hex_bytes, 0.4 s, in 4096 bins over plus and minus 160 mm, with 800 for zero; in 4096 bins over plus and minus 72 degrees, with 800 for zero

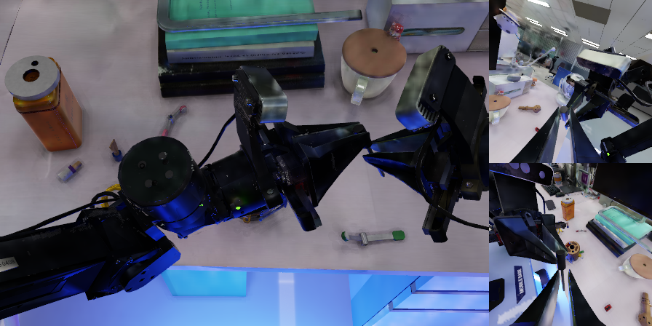R 130 412 234, -75 56 35, 44 3 90, 14. L 100 390 240, 92 -15 36, 27 -43 -86, 11. Camera 682, -1 88 48, 100 1 0

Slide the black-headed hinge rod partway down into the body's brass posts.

7FB7F8704800800800D6C7F880F807800800800F53
